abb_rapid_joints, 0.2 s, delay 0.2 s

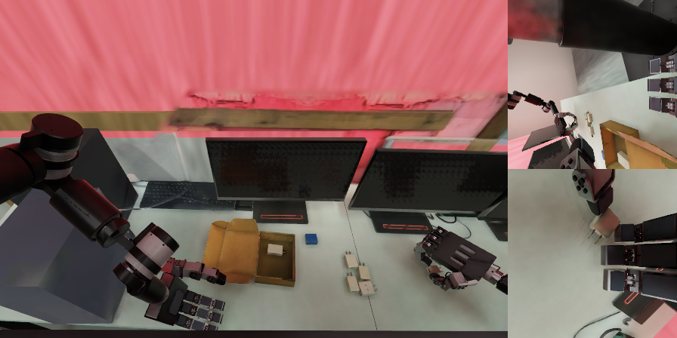R joints 87 -22 -137 -38 33 -65 20, 367 -610 29, -2 -25 -97, -100 2 1, 13, tips -112 -70 127, -103 -104 125, -65 -103 118, -43 -122 112. L joints -157 -76 34 103 -54 -68 -22, 247 99 156, -12 -99 1, -54 6 -84, 114, tips -111 42 144, -161 175 129, -136 197 129, -109 215 122. Torso joints 100. Base. Camera 43 -1 883, 69 1 -73, 0 -100 0
T_ROB_R: MoveAbsJ [86.8,-22.2,-137.4,-38.4,32.7,-65.3,19.8], vmax, fine, tool0;
T_ROB_R: g_MoveTo 13.1;
T_ROB_R: Set_thumb [-112.4,-69.8,126.9];
T_ROB_R: Set_index [-103.0,-103.6,124.6];
T_ROB_R: Set_middle [-64.6,-102.7,118.2];
T_ROB_R: Set_ring [-43.0,-121.7,111.8];
T_ROB_L: MoveAbsJ [-157.1,-76.2,34.0,103.3,-53.6,-68.1,-21.8], vmax, fine, tool0;
T_ROB_L: g_MoveTo 114.0;
T_ROB_L: Set_thumb [-110.9,41.6,144.0];
T_ROB_L: Set_index [-161.4,174.9,129.3];
T_ROB_L: Set_middle [-136.2,197.0,129.3];
T_ROB_L: Set_ring [-108.7,214.9,121.7];
Set_torso [99.8];
Set_base [0.0,0.0,0.0];

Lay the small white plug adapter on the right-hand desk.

T_ROB_R: MoveAbsJ [89.8,-25.4,-138.8,-31.7,30.8,-68.4,21.0], vmax, fine, tool0;
T_ROB_R: g_MoveTo 29.2;
T_ROB_R: Set_thumb [-112.4,-68.2,128.2];
T_ROB_R: Set_index [-103.8,-105.7,131.1];
T_ROB_R: Set_middle [-76.8,-119.9,127.9];
T_ROB_R: Set_ring [-54.9,-139.7,121.5];
T_ROB_L: Set_thumb [-111.6,41.4,144.0];
T_ROB_L: Set_index [-161.2,174.7,129.4];
T_ROB_L: Set_middle [-136.1,196.8,129.3];
T_ROB_L: Set_ring [-108.7,214.9,121.8];
